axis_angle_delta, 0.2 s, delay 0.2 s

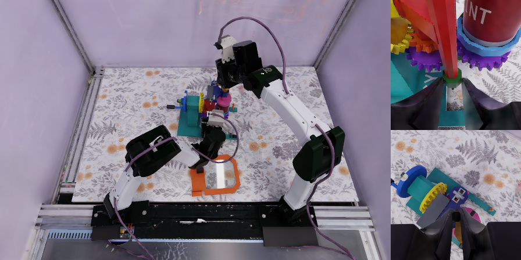R 428 -59 285, 69 46 -56, 54 -84 -3, 12. L 377 -37 71, 98 -8 -17, -9 -100 -5, 22. Camera -194 15 965, 51 2 -86, 1 -100 -1

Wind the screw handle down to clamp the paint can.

right position: 0.1 -3.4 -0.2; rotation: -0.56 -0.63 -0.54 3.0; gripper: 0.0
left position: 0.0 0.0 0.0; rotation: -0.97 0.22 -0.07 0.1; gripper: 0.0
